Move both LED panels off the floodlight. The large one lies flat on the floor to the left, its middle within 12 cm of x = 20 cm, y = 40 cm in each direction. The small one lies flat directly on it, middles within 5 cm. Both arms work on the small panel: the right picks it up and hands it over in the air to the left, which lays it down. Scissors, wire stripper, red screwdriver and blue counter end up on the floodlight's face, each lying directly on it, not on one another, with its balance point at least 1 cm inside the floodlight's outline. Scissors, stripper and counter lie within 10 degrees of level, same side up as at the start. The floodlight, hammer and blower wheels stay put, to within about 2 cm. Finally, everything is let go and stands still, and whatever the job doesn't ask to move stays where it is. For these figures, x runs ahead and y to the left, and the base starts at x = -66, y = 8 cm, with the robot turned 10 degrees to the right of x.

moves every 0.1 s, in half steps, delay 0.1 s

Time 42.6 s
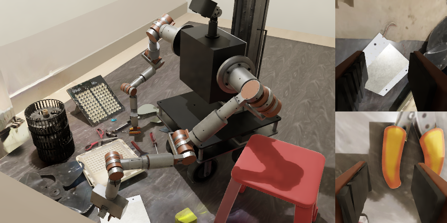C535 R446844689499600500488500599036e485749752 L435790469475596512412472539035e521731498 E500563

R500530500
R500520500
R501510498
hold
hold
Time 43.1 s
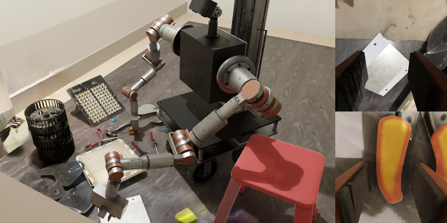C535 R446850689500600500489500599036e486750750 L435790469475596512413472539035e521731498 E500563

hold
R500502500500498500464
R500502500500498500464
R500500500500500500475
R500500500500500500475
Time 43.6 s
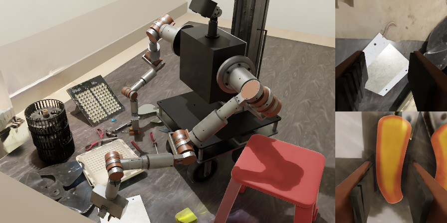C535 R446850689500600500488500599027e486750750 L435790469475596512413472539035e521731498 E500563

R500502500500500500475
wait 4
R499486502
R499474502
R495450493
R490428485
R472426462
R459428442
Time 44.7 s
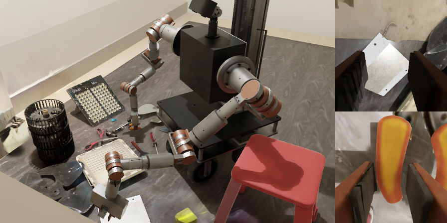C535 R446838686501600501487500599027e483749751 L435790469475596512413472540035e521731498 E500563

R451432426497494501490
R449438421497488501490
R439460411499472502490
R436478400499456502490
R432486393497446501490
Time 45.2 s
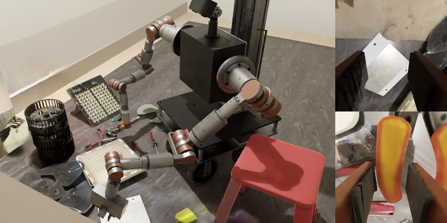C535 R432823666501600501471500596027e465754735 L435790469475596512413472540035e520731498 E500563

R430494390497438501490
R428494389499438502490
R429494387499438502490
R431494388497438501490
R432494391500438500490
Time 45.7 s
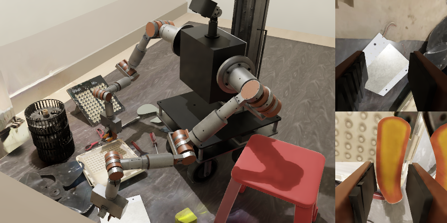C535 R414822638501600500421500562027e444751709 L435790469475596512413472540035e521731498 E500563

R436496400500446500490
R444496406497454501490
R458520430499468502490
R470540450500480500490
R487548473501490498490
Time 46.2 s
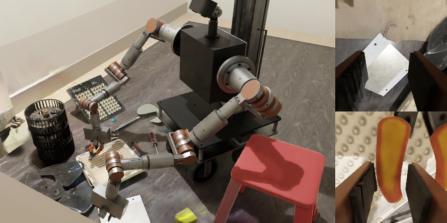C535 R400825614500600500403500522027e434743684 L436790469475596512412472539035e521731498 E500563

R496548486
R500538496
R501524498
R501514498500500500514
R501506498500500500511
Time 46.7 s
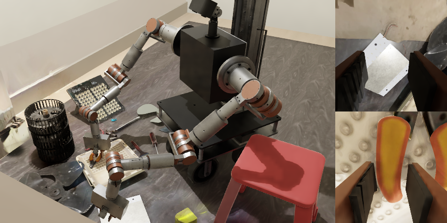C535 R399835612501600501402501519028e435742677 L436790469475596512412472539035e521731498 E500563

R500502500500500500506
hold
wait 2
R500488500
R500476500
R499452502
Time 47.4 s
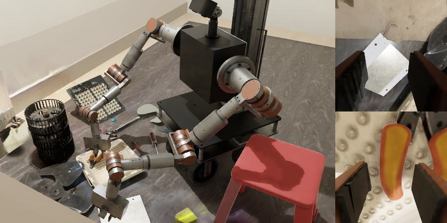C535 R400834611501600500402501519037e435742678 L436790469475596512412472539035e521731498 E500563

R501430503
R528446524499494502514
R556468544502490501514
R582492567504486500500
R598500576503484499500
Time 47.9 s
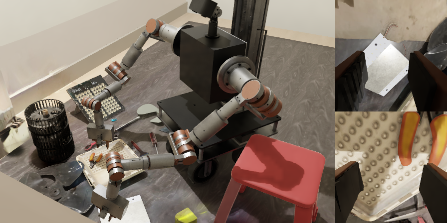C535 R408820617500600500401500514051e435744689 L436790469475596512412472539035e521731498 E500563

R603504583504484500500
R602502580504484500500
R604502581504482500500
R604504581504482500500
R605504580504484500500
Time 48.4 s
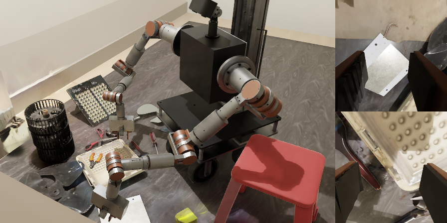C535 R436820637499600503400499498051e442749712 L436790469475596512412472539035e521731498 E500563

R603502579504484500500e541506568
R604500581505482498500
R606500581504484497500
R597512573503486499500
R590524569504486500500
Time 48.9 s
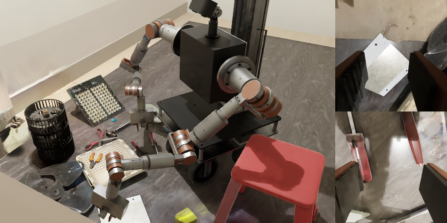C535 R463820659498600507402500482051e451750729 L436790469475596512412472539035e521731498 E500563

R565548549503492499500
R540568531
R524552520e507500508
R512532511e496498500
R503516504
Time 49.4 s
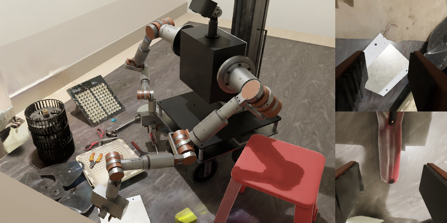C535 R476832669498600509402500478051e458750737 L436790469475596512412472539035e521731498 E500563

R499504502
hold
hold
R501512503
R500522504500498500500
R499536511
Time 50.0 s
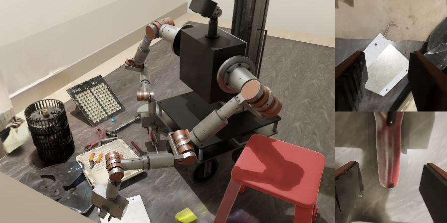C535 R476834669498600508402500478051e458750737 L436790469475596512412472539035e521731498 E500563

R498550512
R500546509
R501540507
R500530504
R501520503
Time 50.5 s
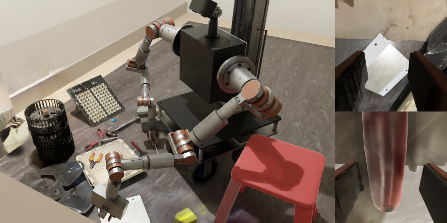C535 R475846671498600509403500478051e460750738 L436790469475596512412472539035e521731498 E500563

R502510501
hold
hold
hold
R500500500500498500460
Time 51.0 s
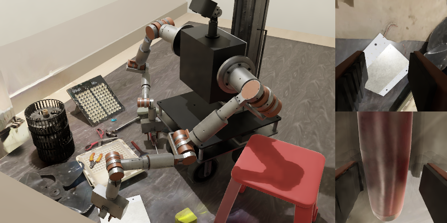C535 R475848672498600509403500478051e461751737 L436790469475596512412472539035e521731498 E500563

R500500500500498500460
R500500500500500500469
R500500500500500500469
R500502500500500500469
hold
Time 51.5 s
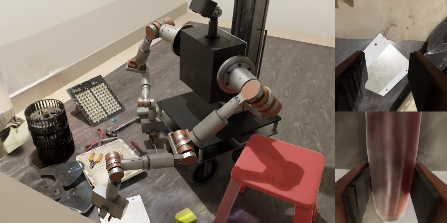C535 R475848672498600509403500477033e461751737 L436790469475596512412472539035e521731498 E500563

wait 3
R498488499
R499474502
R494450494
R488430489
R468426467
R451428448
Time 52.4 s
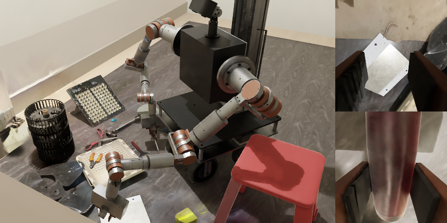C535 R475835670499600509403501476033e457749737 L436790469475596512412472539035e521731498 E500563

R439434435499504502490
R438440433499508502490
R432460425497520501490
R423476415497532501490
R417488410499540502490e479510416
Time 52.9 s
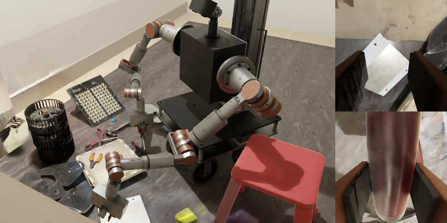C535 R458821653499600510401500487033e448750723 L435790469475596512412472539035e521731498 E500563

R416494407500544500490
R416494407500544500490
R417496405497546501490
R417496405497546501490
R416494407500546500490
